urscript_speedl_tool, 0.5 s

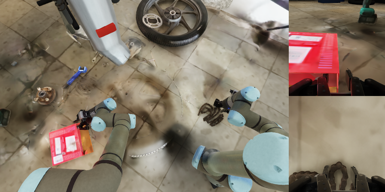R 507 957 238, 0 100 0, 84 0 -54, 44. L -442 947 134, -81 50 -29, -34 0 94, 36. Camera 971, 0 94 33, 100 0 0

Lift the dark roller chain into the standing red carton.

speedl(in_tool([-0.001, -0.001, 0.000, 0.00, 0.00, 0.00]), a=5) # right
rq_move(250) # right
speedl(in_tool([0.002, 0.000, 0.004, 0.00, 0.00, 0.00]), a=5) # left
rq_move(255) # left
